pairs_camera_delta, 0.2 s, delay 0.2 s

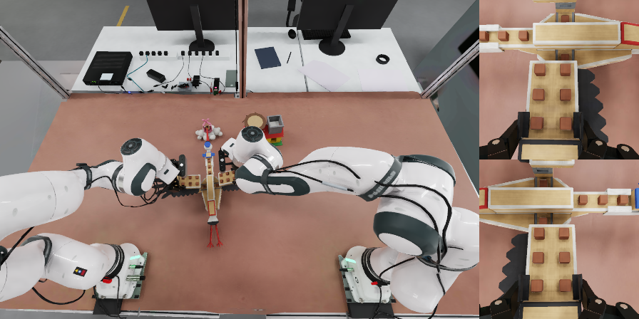R -20 74 966, -18 45 87, -11 -89 44, 71. L -269 99 956, 20 40 89, 11 90 -43, 71. Camera 1046, -1 -44 -90

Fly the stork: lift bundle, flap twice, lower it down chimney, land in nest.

R: position x=-2 y=+0 z=-4 rotation rx=+0.1 ry=-0.4 rz=-0.1 grip=-40 | L: position x=+0 y=+1 z=-5 rotation rx=+0.1 ry=-0.2 rz=-0.3 grip=-40
